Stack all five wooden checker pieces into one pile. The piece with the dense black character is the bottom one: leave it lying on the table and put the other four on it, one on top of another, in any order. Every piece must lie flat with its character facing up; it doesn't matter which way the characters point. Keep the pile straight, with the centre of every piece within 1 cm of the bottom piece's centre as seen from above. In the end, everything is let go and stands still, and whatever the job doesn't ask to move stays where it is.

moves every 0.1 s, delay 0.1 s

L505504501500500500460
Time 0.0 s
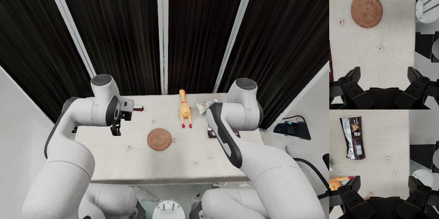C555 R573709360501600500494500400085e567625242 L449708367501600500495500400085e442626248

L511508502500500500460
L524517506500500500463
L533524508500500500472
L543532511500500500481
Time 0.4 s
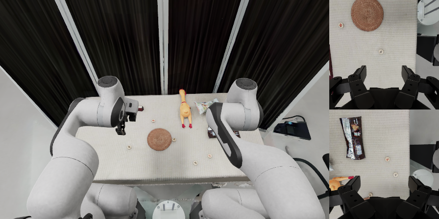C555 R573709360501600500494500400085e567625242 L456712368500600500495500400060e442624251

L548535512500500500490
L550537513
L549537512
L548537512
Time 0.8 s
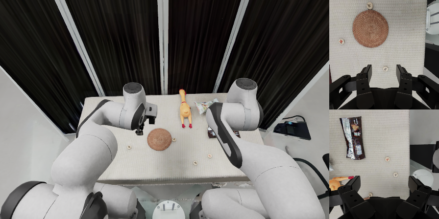C555 R573709360501600500494500400085e567625242 L475727373500600500494500400045e445619266

L548537512
L548539512
L546540513
L544542512
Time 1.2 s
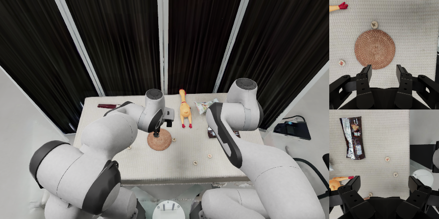C555 R573709360501600500494500400085e567625242 L495743378500600500494500400045e451618288

L543543512
L538543510
L533543510
L522537508
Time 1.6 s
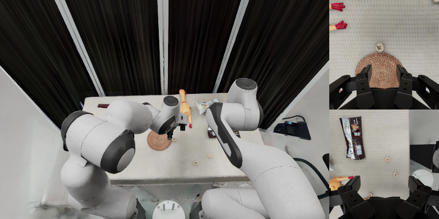C555 R573709360501600500494500400085e567625242 L512762382500600500494500400045e457623311

L515532506
L506521504
L503514502
L501506501
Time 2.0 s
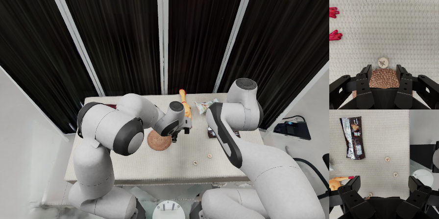C555 R573709360501600500494500400085e567625242 L517773384500600500494500400045e462629323

L501502501
hold
hold
hold
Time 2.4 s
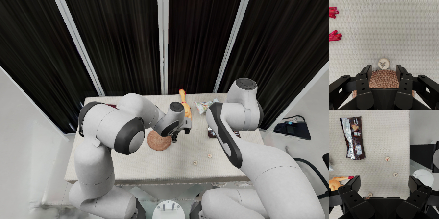C555 R573709360501600500494500400085e567625242 L517774384500600500494500400045e462630324

hold
L500507500
L501512501
L501516501
L501516501
L500511501
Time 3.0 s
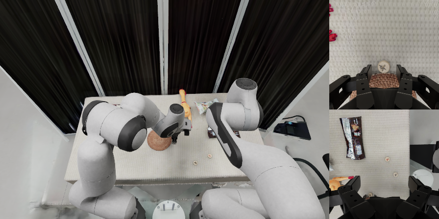C555 R573709360501600500494500400085e567625242 L517779384500600500494500400045e463632327

L501507501
L501502501500500500460
L501500500500500500460
L500500500499500500460
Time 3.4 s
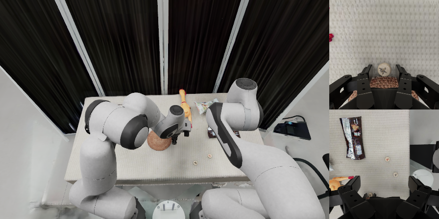C555 R573709360501600500494500400085e567625242 L518782384500600500494500400038e464634329

L500500500499500500467
L500501501500499500475
L500501500500500500476
L500501499500500500476
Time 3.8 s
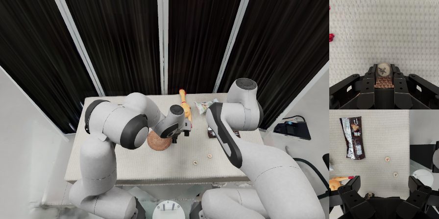C555 R573709360501600500494500400085e567625242 L518782384500600500495500400024e464633329

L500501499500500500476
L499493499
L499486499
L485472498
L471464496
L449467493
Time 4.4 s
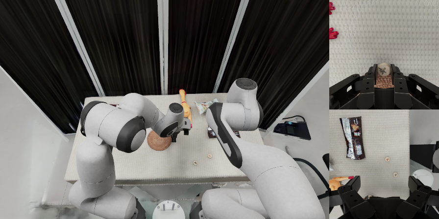C555 R573709360501600500494500400085e567625242 L514775384500600500495500400021e462630324

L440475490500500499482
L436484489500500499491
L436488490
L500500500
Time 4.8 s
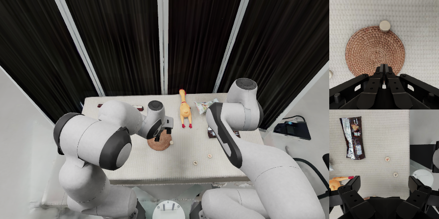C555 R573709360501600500494500400085e567625242 L489766380500600500495500400001e453621309

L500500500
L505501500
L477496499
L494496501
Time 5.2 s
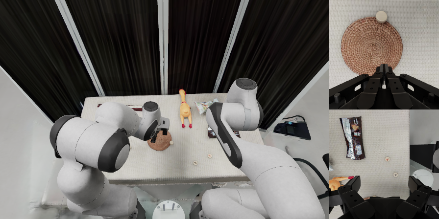C555 R573709360501600500494500400085e567625242 L485766379500600499495499400001e453621307

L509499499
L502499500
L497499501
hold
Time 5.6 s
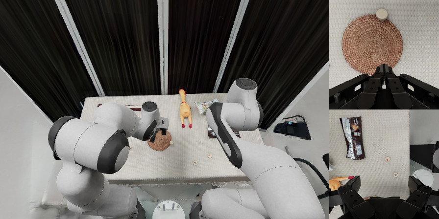C555 R573709360501600500494500400085e567625242 L486766379500600500495500400001e452620306

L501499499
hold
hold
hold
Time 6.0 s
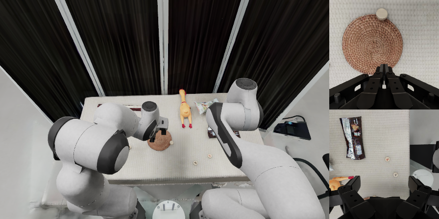C555 R573709360501600500494500400085e567625242 L486766379500600500495500400001e452620306

hold
L504499500499501498540
L507499500498501495540
L514500500497503489540
L519501500496505485533
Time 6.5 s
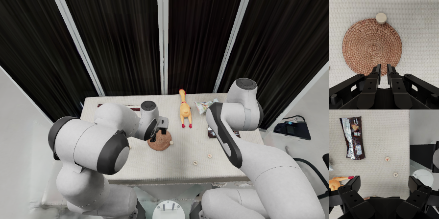C555 R573709360501600500494500400085e567625242 L488765379506600498493499400017e452620306

L528503500496506480524
L533504501495507477516
L537505500494507475508
L536507502494507475500
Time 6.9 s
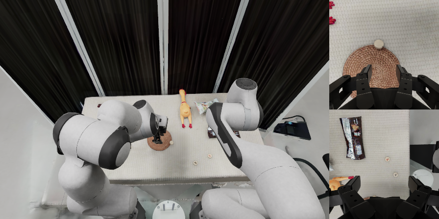C555 R573709360501600500494500400085e567625242 L500766378533594490483496401045e453622311

L531509502495507476500
L525511502495507477500
L516512502496506480500
L511512503497505482500
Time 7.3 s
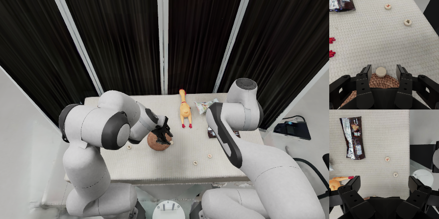C555 R573709360501600500494500400085e567625242 L512770378561576479472497404045e450628325

L506509501498504488500
L503506501498502492500
L501502502499501497500
hold
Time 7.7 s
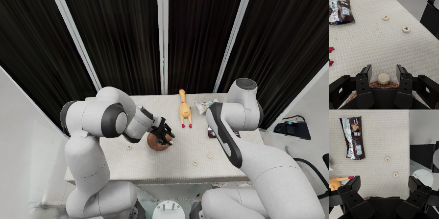C555 R573709360501600500494500400085e567625242 L515773378572565474467499406045e446634334

L499502501
hold
hold
hold
hold
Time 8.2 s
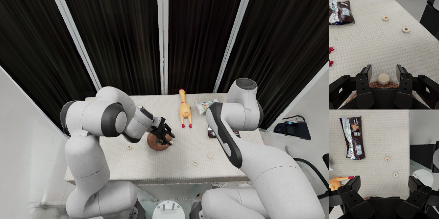C555 R573709360501600500494500400085e567625242 L514773378572564474467499406045e445634335

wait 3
L500505500
L500510500
L500514500
L500513501
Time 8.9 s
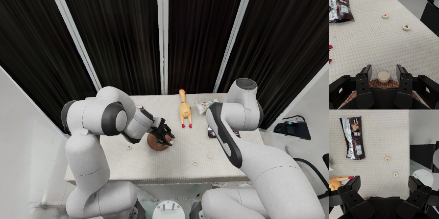C555 R573709360501600500494500400085e567625242 L514776378572564474467498406045e445636336

L500508501
L501505500
L501502500501500500460
L501501500501500500460
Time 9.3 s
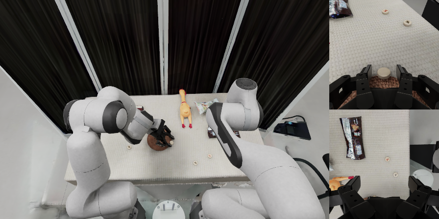C555 R573709360501600500494500400085e567625242 L514779378572564473466499406044e445638339

L501500500500500500460
L501499500500500499467
L501499500500500499475
L500500500500500500476
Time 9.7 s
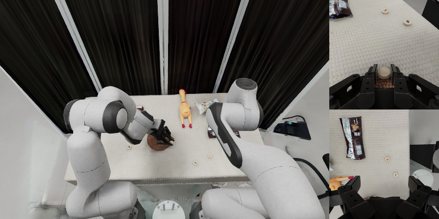C555 R573709360501600500494500400085e567625242 L514779378572564474466499406024e445638339

L500500500500500500476
L500500500500500500476
L500498500500499502490
L500496500501499505490
L499491499503499510490
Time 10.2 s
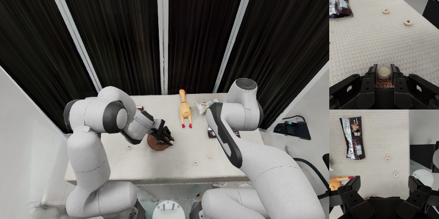C555 R573709360501600500494500400085e567625242 L514779379571565474467499406024e446637338

L499487498503499514490
L493485494504498518490
L487485492504497521490
L477488487505497524490
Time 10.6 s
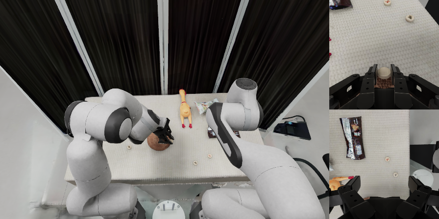C555 R573709360501600500494500400085e567625242 L513774378556580480470496405024e451630328

L473490485506497526490
L469494482506496529490
L467496481506496531490
L465497482507496532490
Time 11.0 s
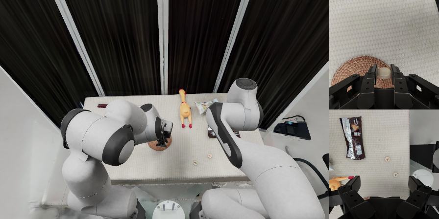C555 R573709360501600500494500400085e567625242 L503771371523596487477493403024e456623312

L462498483508496534490
L462500482509495537490
L462501482511495539490
L464503486511495539490
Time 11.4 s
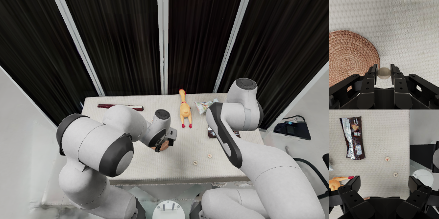C555 R573709360501600500494500400085e567625242 L491771364485599493484490402024e457621307

L468504489511496537490
L478506494509497530490
L487508495507497523490
L490508498505497518490
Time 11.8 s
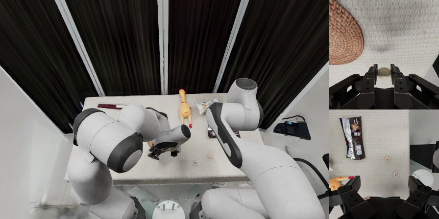C555 R573709360501600500494500400085e567625242 L480773358442581501493496400024e464625312

L493507499504499516490
L499506500503499510490
L499504501502499506490
L499501502
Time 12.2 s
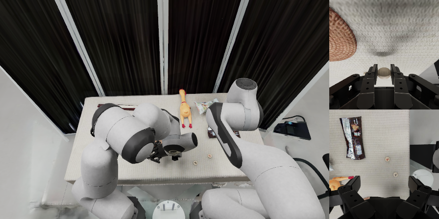C555 R573709360501600500494500400085e567625242 L478776357427568503496500400024e471630320

L498500502
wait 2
L500503500
L500506500
L500509500
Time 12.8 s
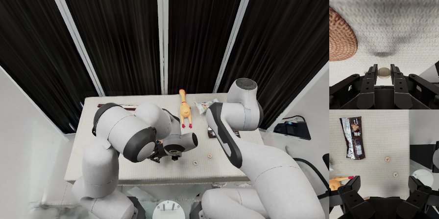C555 R573709360501600500494500400085e567625242 L477776357426567503496500400024e472631321

L500509501
L500506502500500500521
L500503501500500500521
L501501501501500500521
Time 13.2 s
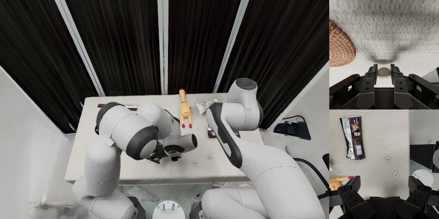C555 R573709360501600500494500400085e567625242 L477779357426567502496499400027e473633323

L501501501501501500515
L500501500500501500506
hold
hold
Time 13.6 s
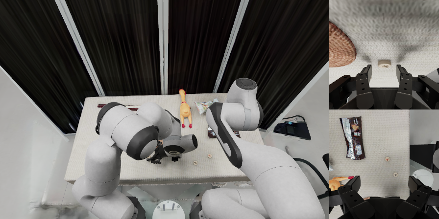C555 R573709360501600500494500400085e567625242 L477780357426567503496500400045e473633324

hold
hold
L500499500500500497500
L501499500500500493500
L500497500499500486500
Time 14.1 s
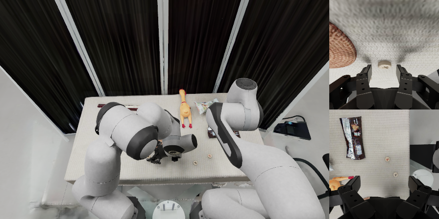C555 R573709360501600500494500400085e567625242 L478780358428569503496500400045e472632322

L499496499498500481500
L498495498498500476500
L499495498498500474500
L500496498497500473500
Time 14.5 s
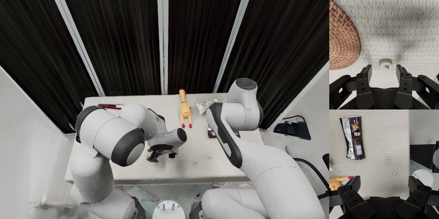C555 R573709360501600500494500400085e567625242 L479779358452587502496500400045e462625314

L500496498497500473500
L500497498498500475500
L500497497498500478500
L501498497498500485500
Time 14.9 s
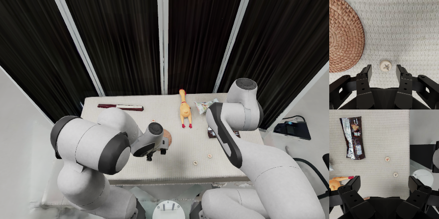C555 R573709360501600500494500400085e567625242 L479777358487599501496500400045e453620306

L502498499499500490500
L503499499500500496500
L502499499
hold
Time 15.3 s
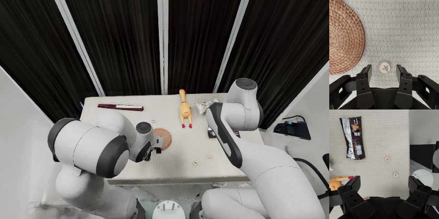C555 R573709360501600500494500400085e567625242 L479777357500600500496500400045e453620304

hold
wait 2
L499503499
L497507499
L496511499
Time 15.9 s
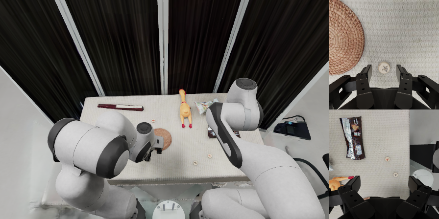C555 R573709360501600500494500400085e567625242 L479777357499600500496500400045e453620304

L497512500
L499509501
L500505502
L500502501500500500460
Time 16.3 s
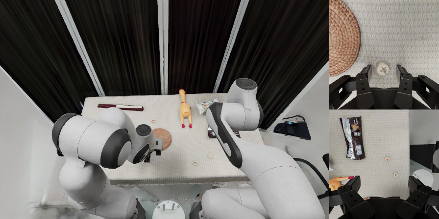C555 R573709360501600500494500400085e567625242 L478781357499600500496500400045e453621309

L500502500500500499460
L500501500500500499460
L500501500500500500467
L500501500500500500475
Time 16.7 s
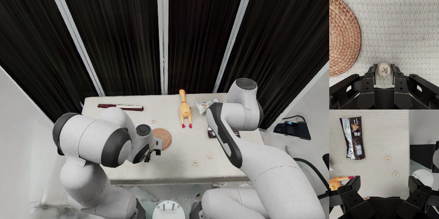C555 R573709360501600500494500400085e567625242 L478781357500600500496500400024e453622310

L500501500500500500476
L500501500499500500476
L500501500499501500476
hold
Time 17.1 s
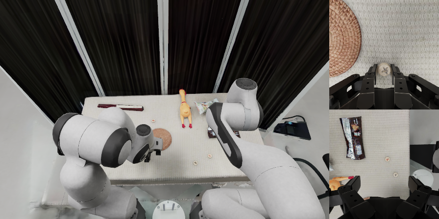C555 R573709360501600500494500400085e567625242 L478781357500600500496500400024e453622310

hold
hold
L500495500
L499489500
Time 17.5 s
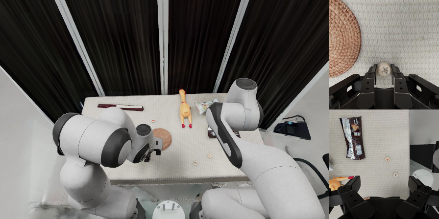C555 R573709360501600500494500400085e567625242 L478781357500600499496499400024e453621309

L492476504
L484467507
L468469516
L456475522
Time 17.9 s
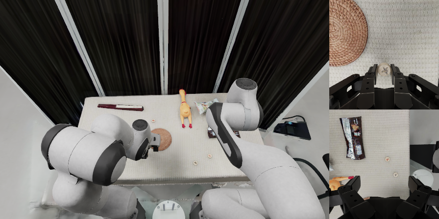C555 R573709360501600500494500400085e567625242 L474772359500600499496499400024e451618298

L451487526
L455492524
L467498519
L472502515
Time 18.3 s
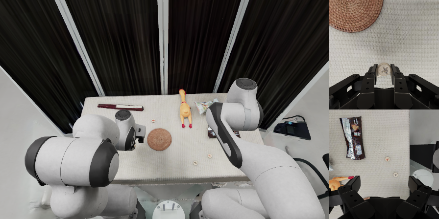C555 R573709360501600500494500400085e567625242 L455766369500600499496499400024e446618294

L483504510
L490504507
L497502503
hold
